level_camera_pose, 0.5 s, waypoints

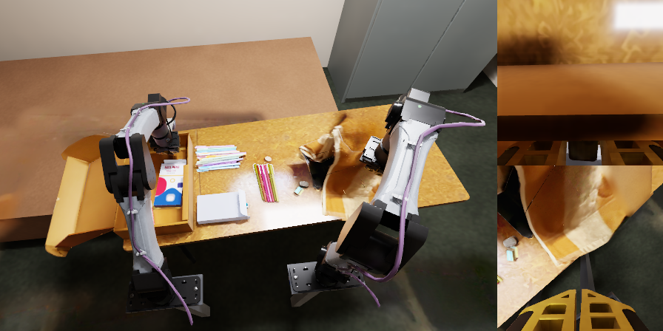R 319 616 371, 9 99 13, 83 0 -56, 0. L -308 814 582, -3 99 14, 99 2 10, 19. Camera 854, -2 85 53, 100 2 0
R580654343509599513583500444000 L423704396497599514599502510019

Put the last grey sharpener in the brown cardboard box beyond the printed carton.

L423709396499599512600500510032
